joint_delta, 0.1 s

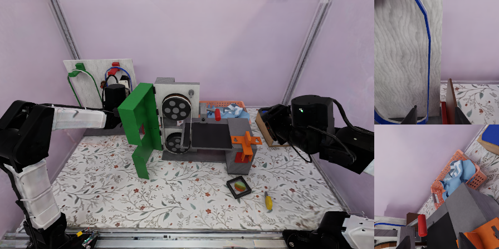R joints 45 55 51 -19 30 71, 285 -244 295, 93 18 -31, -17 -56 -81, 49. L joints -19 107 69 23 -20 -4, 541 267 217, 98 0 -21, 0 -100 0, 42. Camera -174 6 647, 77 1 -64, 0 -100 -1

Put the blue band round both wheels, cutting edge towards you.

R500500500500500500499 L508513520494505502499
